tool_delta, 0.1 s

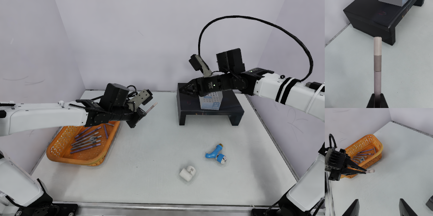R 91 366 528, -83 44 34, 51 36 78, 47. L -75 484 512, 57 58 59, 59 22 -78, 7. Camera 668, 1 66 75, 100 -1 0

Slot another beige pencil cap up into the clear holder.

R505453528503504508501 L557519483507536469493
